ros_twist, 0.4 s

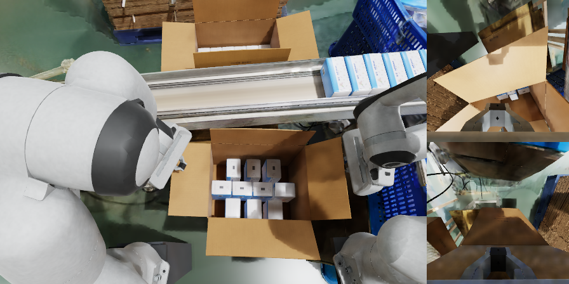R 272 -317 11, -1 47 -88, -100 3 2, 0. L 298 197 25, -25 -50 -83, 87 -49 3, 0. Camera 49 80 906, 35 1 -94, -4 -100 -3

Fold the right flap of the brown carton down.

right_twist: {linear: {x: -0.026, y: 0.096, z: 0.068}, angular: {x: -0.53, y: 0.10, z: 0.30}}
right_gripper: {position: 0.000}
left_twist: {linear: {x: 0.016, y: 0.101, z: -0.077}, angular: {x: -0.05, y: 0.07, z: 0.52}}
left_gripper: {position: 0.000}
